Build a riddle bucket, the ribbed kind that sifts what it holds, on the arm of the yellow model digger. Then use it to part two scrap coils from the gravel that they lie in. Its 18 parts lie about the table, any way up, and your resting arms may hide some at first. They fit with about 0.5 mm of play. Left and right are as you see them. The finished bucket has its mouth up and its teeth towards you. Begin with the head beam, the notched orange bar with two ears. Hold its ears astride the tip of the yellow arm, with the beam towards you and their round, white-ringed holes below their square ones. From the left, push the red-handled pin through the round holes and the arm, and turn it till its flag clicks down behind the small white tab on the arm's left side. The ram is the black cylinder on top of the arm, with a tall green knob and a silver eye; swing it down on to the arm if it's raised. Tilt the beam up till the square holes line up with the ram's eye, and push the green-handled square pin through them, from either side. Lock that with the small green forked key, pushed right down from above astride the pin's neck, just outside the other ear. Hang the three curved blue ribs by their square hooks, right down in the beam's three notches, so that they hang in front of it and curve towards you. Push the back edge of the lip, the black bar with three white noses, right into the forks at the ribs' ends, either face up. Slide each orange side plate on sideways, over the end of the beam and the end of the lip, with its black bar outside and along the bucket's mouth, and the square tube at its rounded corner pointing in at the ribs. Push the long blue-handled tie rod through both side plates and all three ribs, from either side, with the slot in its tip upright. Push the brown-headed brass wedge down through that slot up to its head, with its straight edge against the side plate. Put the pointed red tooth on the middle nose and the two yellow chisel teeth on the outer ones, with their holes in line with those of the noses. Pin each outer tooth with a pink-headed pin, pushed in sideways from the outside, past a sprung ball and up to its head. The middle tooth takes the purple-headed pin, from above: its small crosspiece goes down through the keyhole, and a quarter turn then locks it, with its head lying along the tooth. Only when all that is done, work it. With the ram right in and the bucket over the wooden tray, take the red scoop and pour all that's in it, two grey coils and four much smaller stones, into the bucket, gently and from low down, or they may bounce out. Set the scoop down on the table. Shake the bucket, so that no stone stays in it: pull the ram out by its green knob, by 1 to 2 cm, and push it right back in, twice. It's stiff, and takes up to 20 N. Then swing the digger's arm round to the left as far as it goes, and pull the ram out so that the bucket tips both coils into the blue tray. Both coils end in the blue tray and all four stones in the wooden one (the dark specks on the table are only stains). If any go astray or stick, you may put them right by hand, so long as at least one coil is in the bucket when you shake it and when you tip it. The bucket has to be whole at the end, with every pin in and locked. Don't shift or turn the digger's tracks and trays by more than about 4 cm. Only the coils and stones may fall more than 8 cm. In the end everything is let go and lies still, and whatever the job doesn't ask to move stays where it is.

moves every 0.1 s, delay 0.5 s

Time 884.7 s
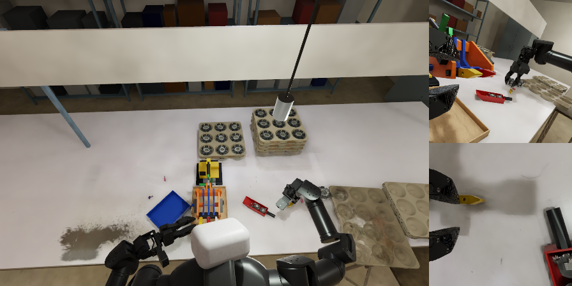C550 R618803388519596519434498575037e618729295 L477757338585520548501592460037e399742229

R502506501
R503511502500500501500
R502511501
R502511501500500501495
R502511502500500500495
R501509501
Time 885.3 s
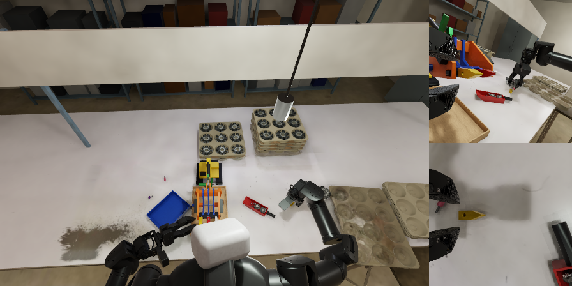C550 R622805385521597516437501578037e619729294 L477757338585520548501592460037e399742229

R500506501
R500505501
R500503501
R499502501
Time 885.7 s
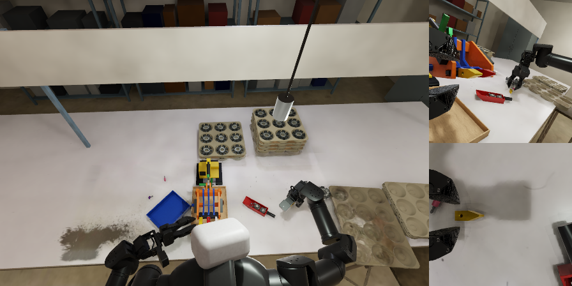C550 R623809386520597516438500578035e618730295 L477757338585520548501592460037e399742229

R499501501500499500468
R499501500500499500468
R499500500500499500477
R499500500500500500484
